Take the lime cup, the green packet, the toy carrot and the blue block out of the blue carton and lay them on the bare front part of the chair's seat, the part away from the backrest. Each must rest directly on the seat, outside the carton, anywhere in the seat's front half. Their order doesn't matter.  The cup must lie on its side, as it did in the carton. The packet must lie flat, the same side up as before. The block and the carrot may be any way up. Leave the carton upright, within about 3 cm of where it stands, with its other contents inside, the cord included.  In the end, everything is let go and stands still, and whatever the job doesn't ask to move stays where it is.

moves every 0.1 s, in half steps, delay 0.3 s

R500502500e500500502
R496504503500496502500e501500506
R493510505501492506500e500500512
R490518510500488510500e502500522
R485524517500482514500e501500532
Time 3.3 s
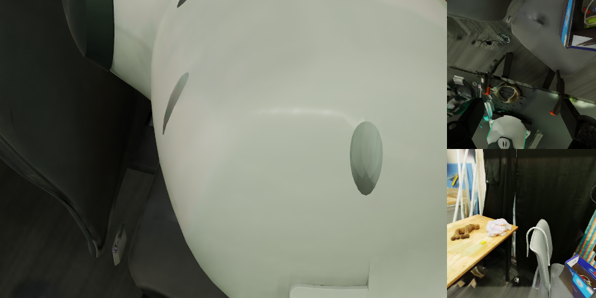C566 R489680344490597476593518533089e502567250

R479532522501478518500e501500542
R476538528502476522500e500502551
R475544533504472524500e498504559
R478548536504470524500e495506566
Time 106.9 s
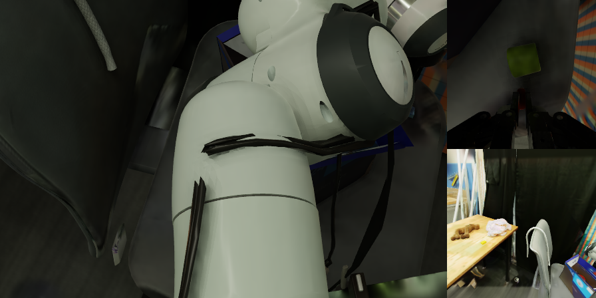C566 R563795405489599493540511591010e508663332

R499502518506502501491
R497502517
R494502515
R496502513
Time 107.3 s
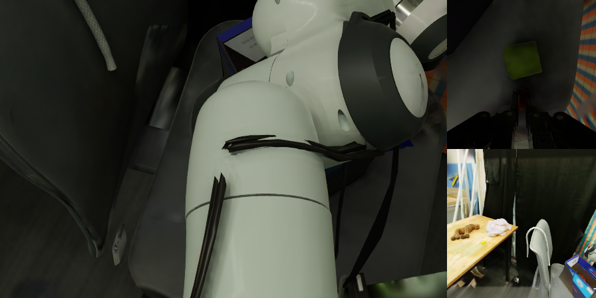C566 R563798405490599493540511591010e511664331

R498502511
R499500506
hold
hold
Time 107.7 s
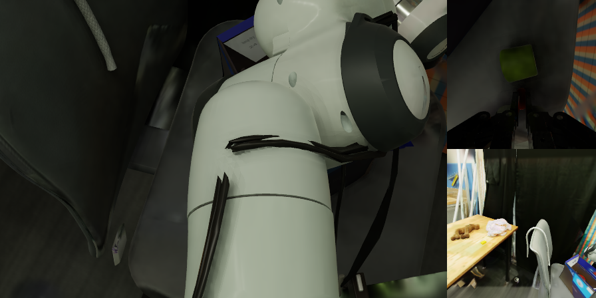C566 R563798406490599495540509591010e511664331

hold
hold
hold
R500498498500500500515
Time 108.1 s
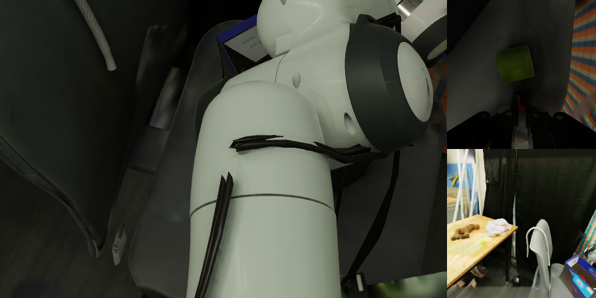C566 R563798407489599496541508591010e512664331

R500498500500500500515
R500498498500500500515
R500498498500500500505
R500466498
R498436498
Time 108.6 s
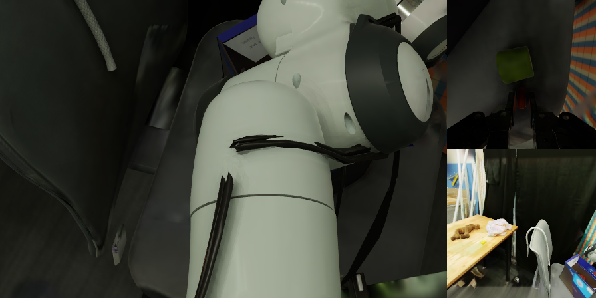C566 R563798407489599496541508591022e512664331

R493392493
R487358484
R475336472496498501492
R465328459494498503492
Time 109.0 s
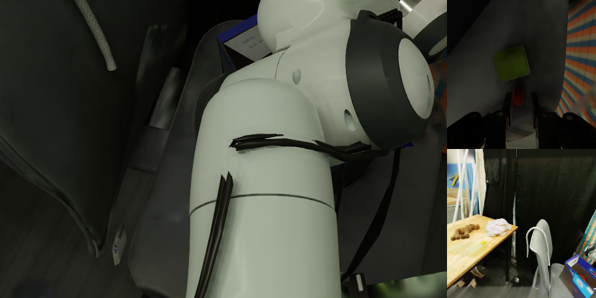C566 R563795408489599497542507591025e511661332

R457328448493498505488e433330489
R456330443493498505494
R453332441495498507490
R453334439495498507495
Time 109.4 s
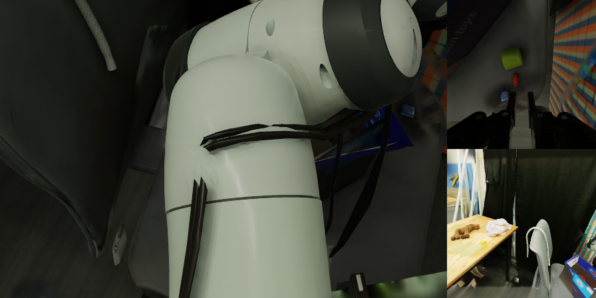C566 R563774411492600498542505590016e505644333

R430348433497500505490
R411362428498500502495
R392402425498502500500
R386436426499504496500
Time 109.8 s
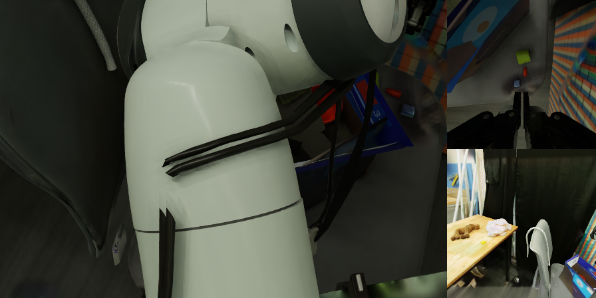C566 R560753408492600497542506591006e499627331

R393462429501508494500
R427480439501506494500
R433484442501508492500
R434482446503508491500
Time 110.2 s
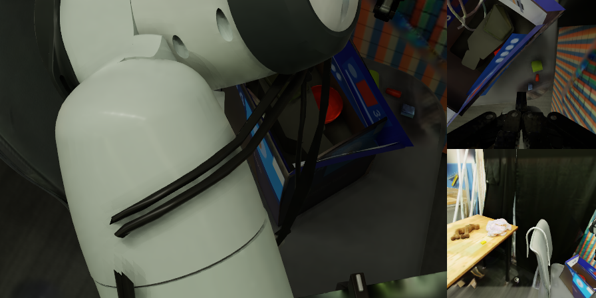C566 R545736402493600497541506591000e487610323

R430480449505508491500
R438480456505506493500
R444480459503506495500
R455480461503506495500
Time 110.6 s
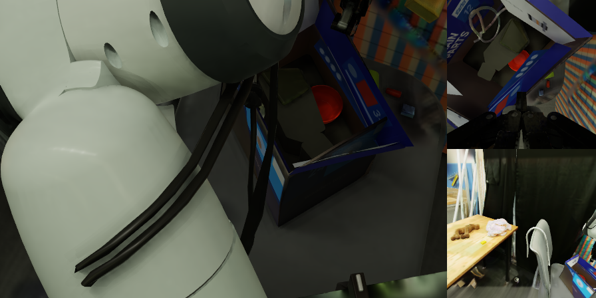C566 R533735396497600498544503590000e477604317

R464480466504508497500
R470480469504506497500
R475482472504506497500
R480482477504506497500e477480471
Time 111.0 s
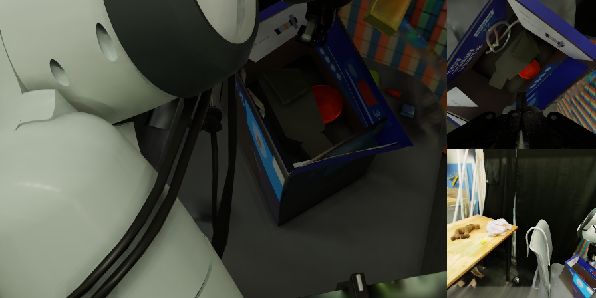C566 R524735392500600499545501590000e471600312

R484482478504506497500
R486482480504506497500
R485484482504506499500
R485484484504506499500
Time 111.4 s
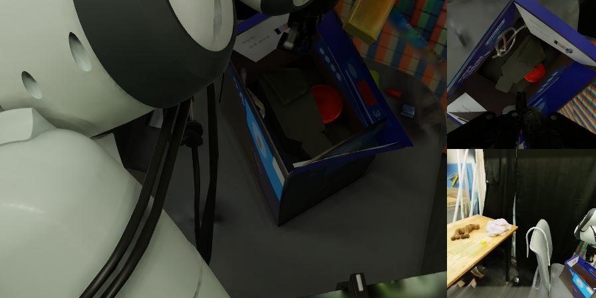C566 R519734390502600499545500589000e468599309

R489484486504504499500
R496484489
R500484490
R505484491502506502500
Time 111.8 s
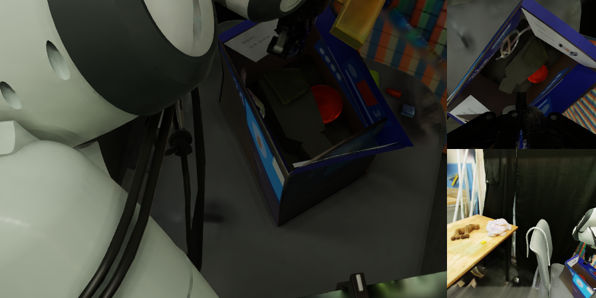C566 R516734389504600499546499589000e466598307

R505484491502506502500
R503484491502504502500
R501488492
R497492494
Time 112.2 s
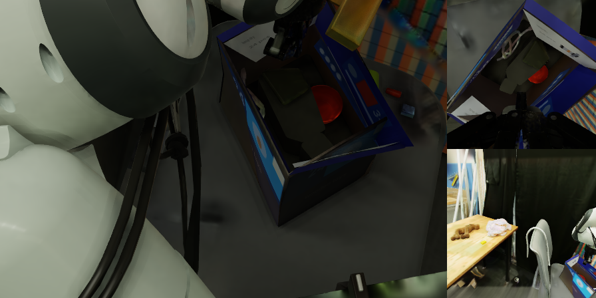C566 R516734388504600500546498589000e465598306

R495496497
hold
hold
R501502504
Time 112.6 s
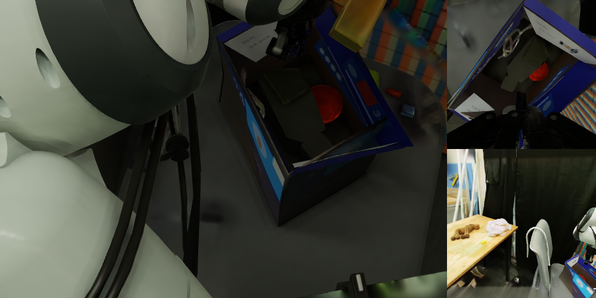C566 R516732387504600500547498588000e465596305

R501502504
R503502504
R503502504
R503502504
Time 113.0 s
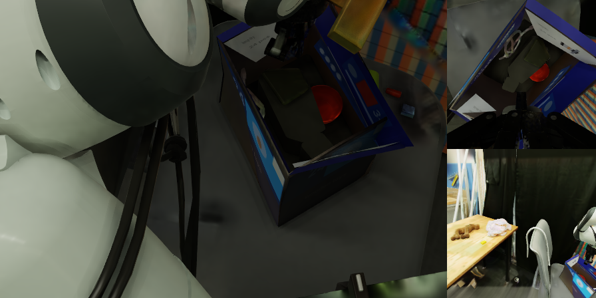C566 R516732387503600500548498588000e465596305

R503502504
R503502504
R503502504
R506532509509506503500
R507560517517510505500
R513584518521514507500
R519600515523516506500
R521606517524516508500
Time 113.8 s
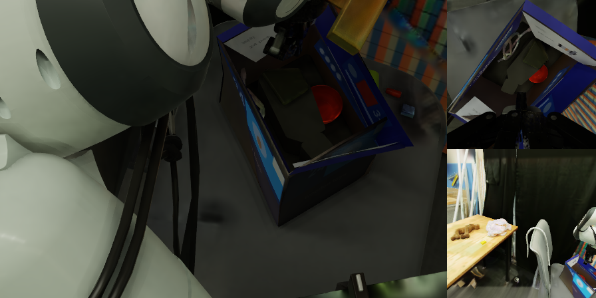C566 R515733388502600503549496587000e466597306

R518602523524516508500
R513596540527518506500
R507592556533520503500
R504570550527516502500
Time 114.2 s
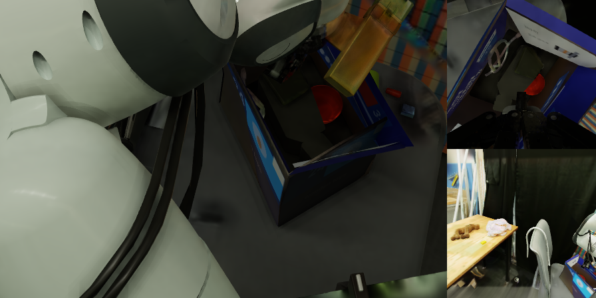C566 R517746390499599516557488581000e469602312

R499566557526518498500
R499560567530520495500
R498546557524514496500
R499550553521512494500
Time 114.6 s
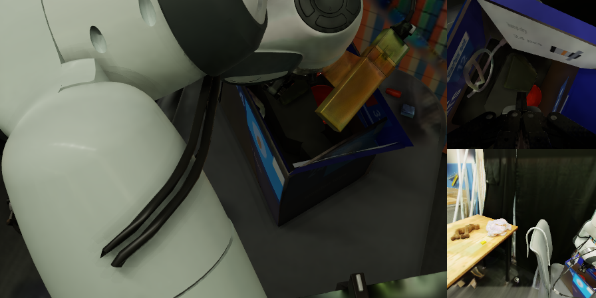C566 R518757394499595531566478572000e473610319

R502550548517510495500e454584514
R502548548517508495500e442588506
R499546543514504498500
R496544537510500498500
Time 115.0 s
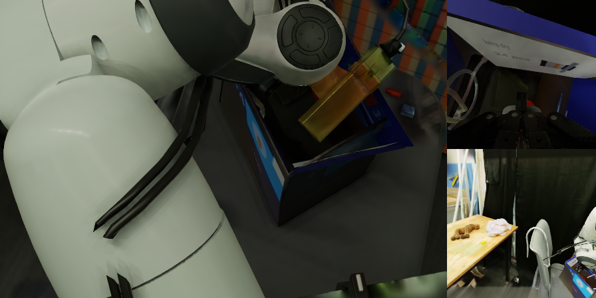C566 R517763401502590543573469561000e470618322

R499538533508498499500
R503532530506496501500e469560499
R504524526506496501500e471552497
R503524520
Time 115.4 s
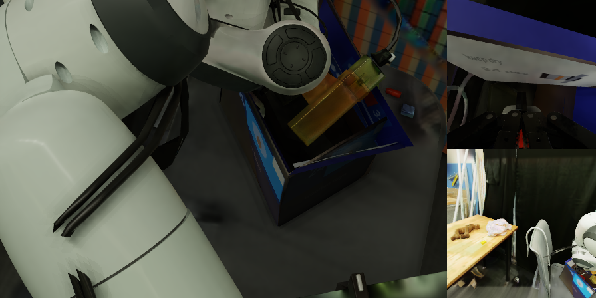C566 R516768405506587549575464556000e464627323

R501526516
R499528516
R500524514e486538498
R500518512e486532498
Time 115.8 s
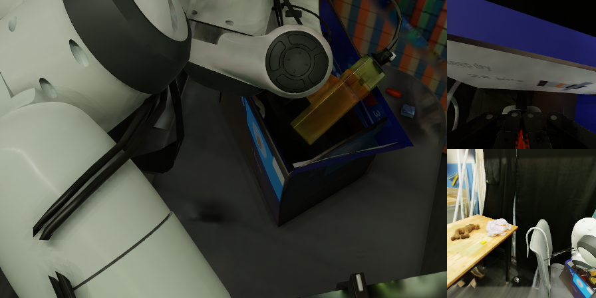C566 R517771408505586551574462556000e462632323

R499516508
R497514507
R497512507
R497510507
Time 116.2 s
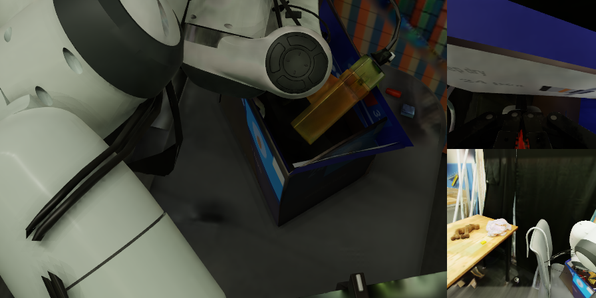C566 R518772409505586551573462556000e461635323

R499510504
R498508502
R500504500
hold
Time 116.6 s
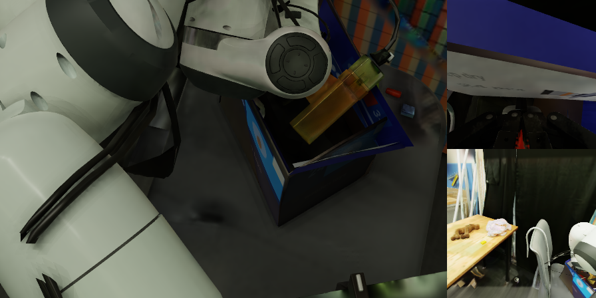C566 R517773410505586552574462556000e460637322

hold
hold
hold
R499500494493486497500
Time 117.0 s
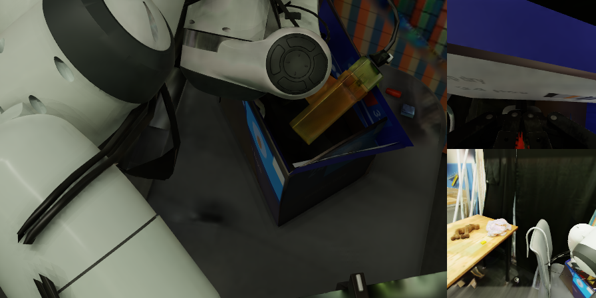C566 R517774410504586552574462556000e459638322

R496500489489474494500
R495502483485462492500
R494502475482456491500
R493502471482452489500e486498492
R493500469482450489500e480502489
R494500465482450487500
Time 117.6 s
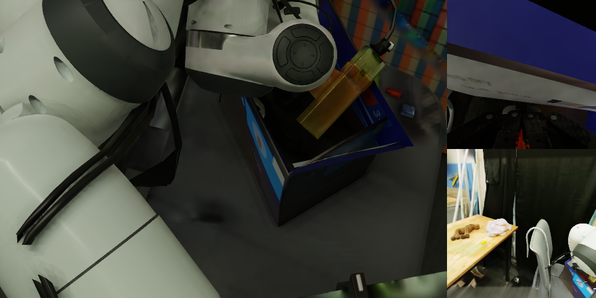C566 R516775410501588548566463565000e459638322

R493502461481452485500
R497504456481452483500
R498504454481452481500e466514479
R500502462485464486500e466516479
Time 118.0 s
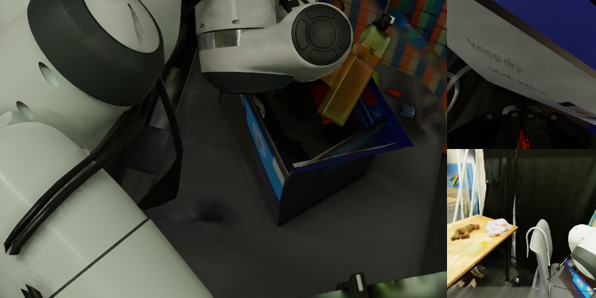C566 R516775408495591541548466581000e458639322

R502502463487468484500
R504504463487468484500
R504504463487468484500
R506504463487468486500e470522479
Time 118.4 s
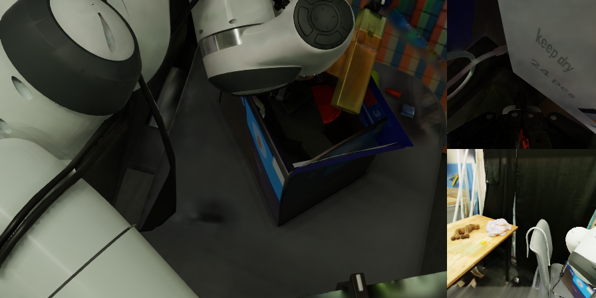C566 R516775404495594534529469591000e454641320

R506502463485468486500e470524477
R508502462485468486500
R507502468488476488500
R506502473491484493500
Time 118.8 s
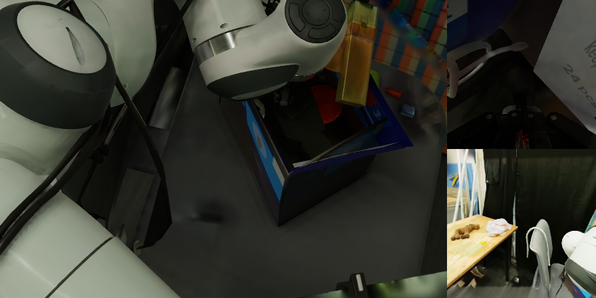C566 R516775401497596529514471595000e450644317

R504502477493490497500
R505500479496492499500
R505500481496494499500
R503500481496494499500
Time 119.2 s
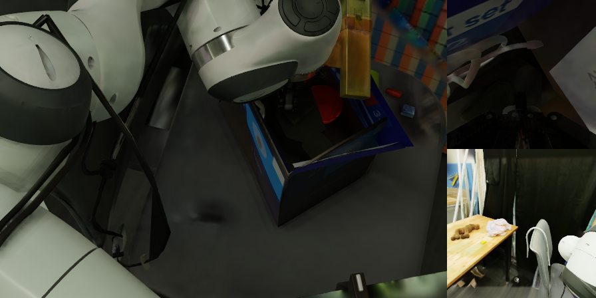C566 R516775399500597526504475597000e447647315

R502498486496496501500
R498498490
R497496494
R495496497
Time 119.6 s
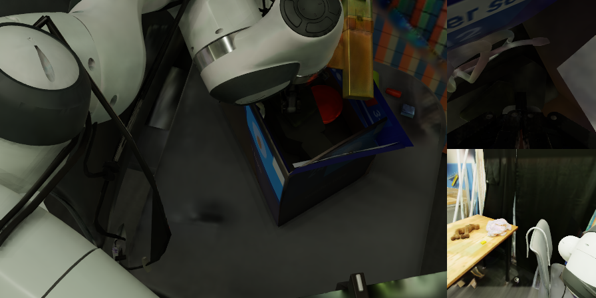C566 R517776398500597524502476597000e447647315

R494496499
R494496501
R494496501
R494496501
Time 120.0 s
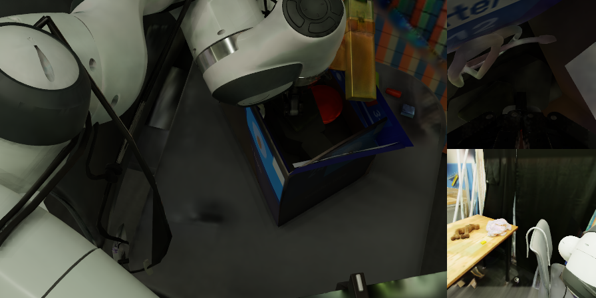C566 R517776397500597523501477597000e447647315

R496498501
hold
hold
hold
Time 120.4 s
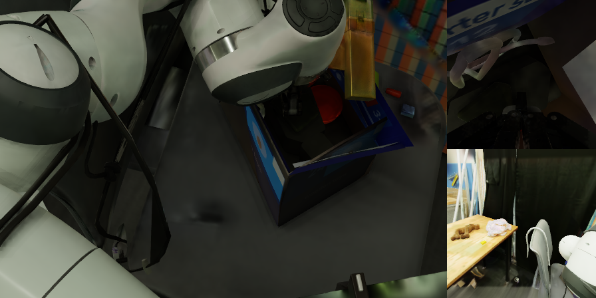C566 R517775397499597523501477597000e447646315

hold
hold
hold
R502500502
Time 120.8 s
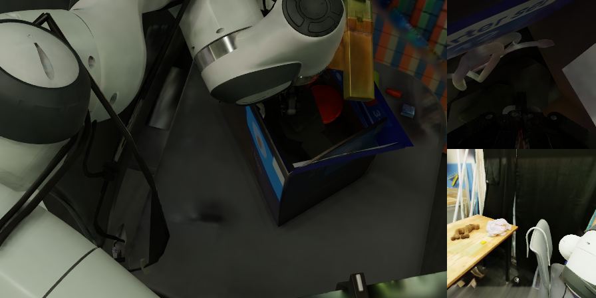C566 R516775397499597523501477597000e447646315

R502500502
R502500502
R503484504500498498500
R503466504
R504432485486492498500
R507402468474488500500e487446482
R501378455472490501536e477432469
R498366450475494498536
R491364447481496497540
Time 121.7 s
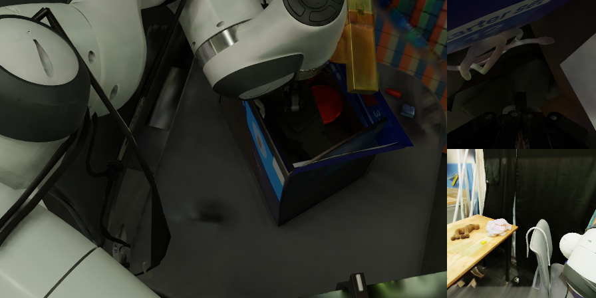C566 R517771396500598519497481598000e447643314

R485364446485498494540
R480362453487500496540
R479358461489504496540
R480398475494506499536
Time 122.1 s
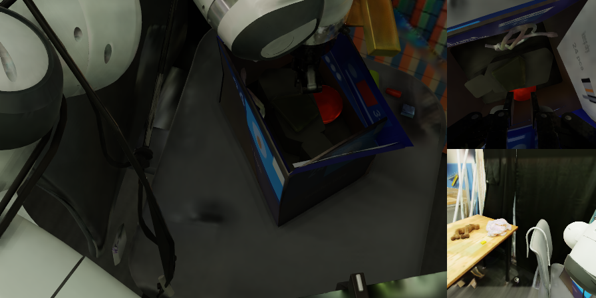C566 R520753390501600507490494599028e445633311

R480438487496506501526e493458471
R483472495498506500517e497476484
R488486500500506500507
R489490506
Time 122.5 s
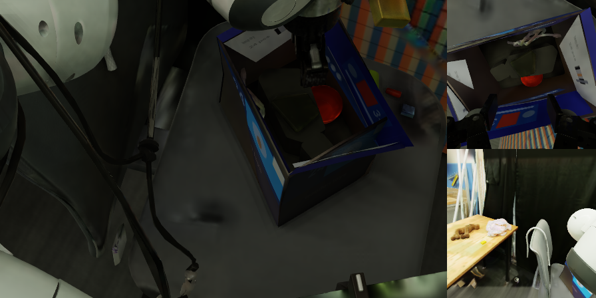C566 R519735385503600501488499599066e441623304

R489490508
R490490510
R491492508
R497492507
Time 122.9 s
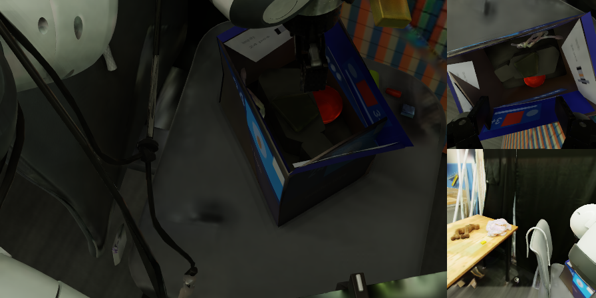C566 R518733383502600500489500599078e442620303

R501494506
R505496503
R504498501
hold
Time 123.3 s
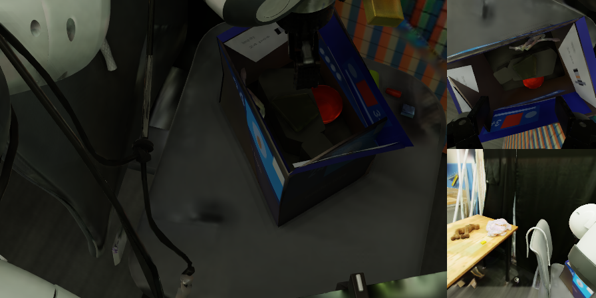C566 R517733384503600501491499600078e441620302

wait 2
R505532503498494500500
R507562505498490502500
R512584508499488504500
R515600516499486504500
R518608521501486504500
